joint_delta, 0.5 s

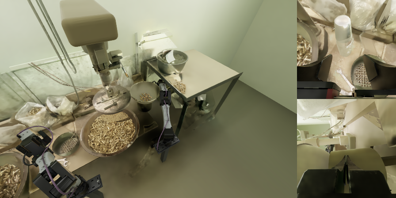R joints -27 160 142 -59 -81 12, 529 -397 103, 48 87 -15, -5 -15 -99, 0. L joints 27 71 40 14 1 0, 354 498 200, 86 42 -29, 44 -90 0, 87. Camera -324 30 999, 61 -34 -72, -48 -88 0

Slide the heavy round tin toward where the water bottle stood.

R520454379486478485500
